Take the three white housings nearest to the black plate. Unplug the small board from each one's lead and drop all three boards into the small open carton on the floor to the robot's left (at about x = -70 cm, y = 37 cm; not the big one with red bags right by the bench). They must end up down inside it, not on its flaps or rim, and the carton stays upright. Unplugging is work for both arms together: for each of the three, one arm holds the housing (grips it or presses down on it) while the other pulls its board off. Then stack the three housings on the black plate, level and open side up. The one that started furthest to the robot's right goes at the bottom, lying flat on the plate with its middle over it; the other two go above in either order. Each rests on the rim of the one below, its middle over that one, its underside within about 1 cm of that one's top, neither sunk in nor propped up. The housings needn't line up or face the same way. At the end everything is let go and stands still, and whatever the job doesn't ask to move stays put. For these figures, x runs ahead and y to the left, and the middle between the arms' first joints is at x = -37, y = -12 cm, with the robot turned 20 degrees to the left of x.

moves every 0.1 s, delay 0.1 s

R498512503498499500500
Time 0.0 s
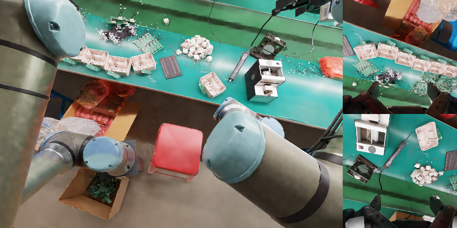C569 R605592386493589546401499486087 L424591361492589545401499485088

R490545508493495500500
R476591511486489499500
R459631504480484497500
R444652486477481494500
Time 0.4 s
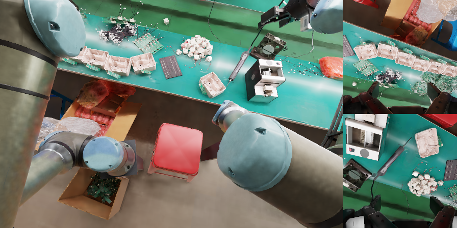C569 R600614389490593535403498478087 L424591361492589545401499485088

R460600484485488496500
R459595469486487494500
R461594455487486492500
R455610437484483490500
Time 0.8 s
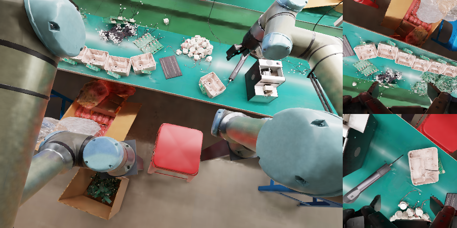C569 R584655381493599512408498461087 L424591361492589545401499485088

R475566453490489493500
R489528478495495496500
R497506495
hold
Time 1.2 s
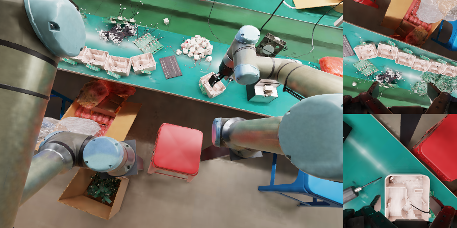C569 R575678366500600500414500449087 L424591361492589545401499485088

hold
hold
R499501501500500500460
R498503501500500500460
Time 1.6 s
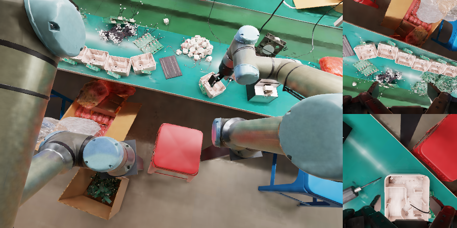C569 R575678366500600499414500449087 L424591361492589545401499485088

R497504501501500500460
R497504500501500500460
R498505499500500500469
R498505500499499500474
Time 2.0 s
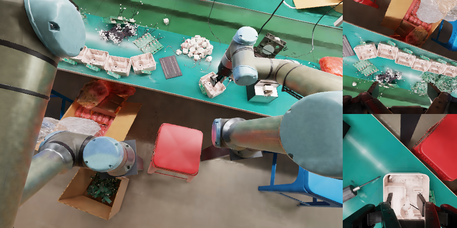C569 R574679366500600500414501449039 L424591361492589545401499485088

R499506500500499500488
R499505500
R500509499
R500513499
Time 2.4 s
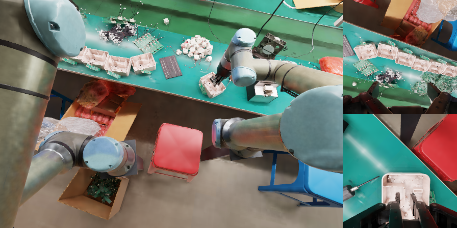C569 R573681366500600500414501448020 L424591361492589545401499485088

R500516499
R500516500
R500514500
R500513499
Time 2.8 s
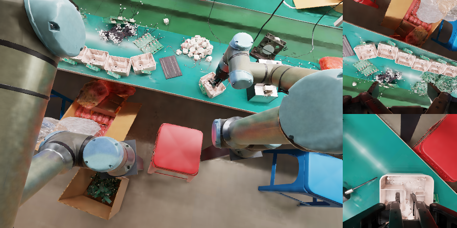C569 R573686366500600500414501448020 L424591361492589545401499485088

R500509499499500500491
R500507499499500500491
R500503500500500500481
R500501501500500500489
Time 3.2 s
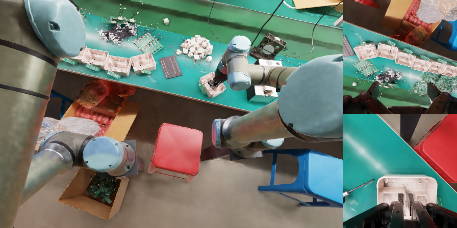C569 R573689366500600500414500448011 L424591361492589545401499485088

R500500499500500500490
hold
R500485500
R500471500
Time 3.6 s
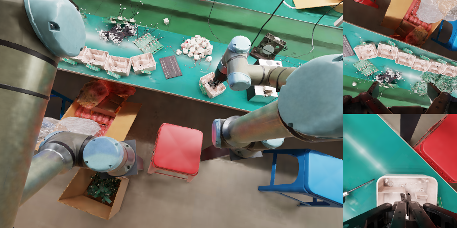C569 R573689366500600500414500448003 L424591361492589545401499485088

R488455506
R477451510500499500498
R461454517500498500498
R454461519500497500498
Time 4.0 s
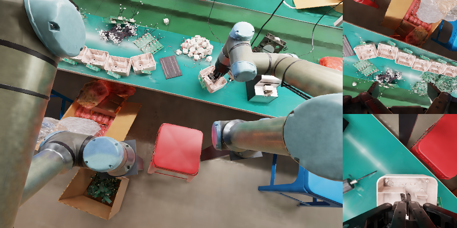C569 R568674368500600500415500448003 L424591361492589545401499485088

R448466521500497500498
R449466520500497500498
R449467520500497500498
R449467520500497500498
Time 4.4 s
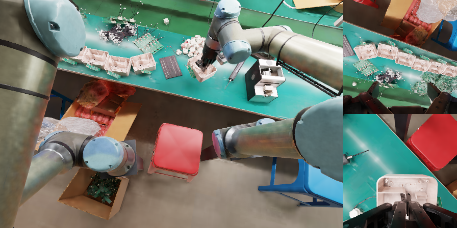C569 R550661376500600500417500445003 L424591361492589545401499485088

R448467521500497500498
R448466521500497500498
R449467520500497500498
R449467520500497500498
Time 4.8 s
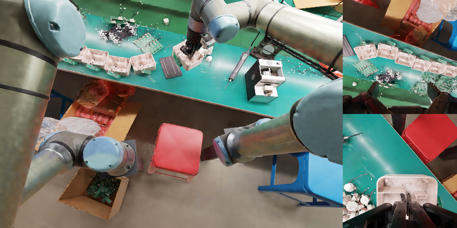C569 R531649383500600500419500441003 L424591361492589545401499485088

R458473516
R467479513500498500498
R484490506
R493496503
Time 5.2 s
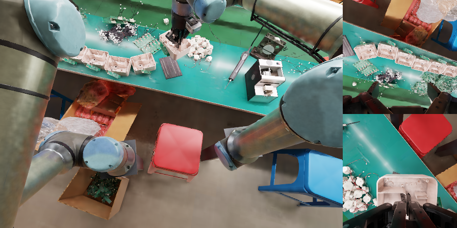C569 R516639389500600500421500439003 L424591361492589545401499485088

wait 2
L502501503500501500500
L508506510501504502500
L517512520503509504500
L528519529505515506500
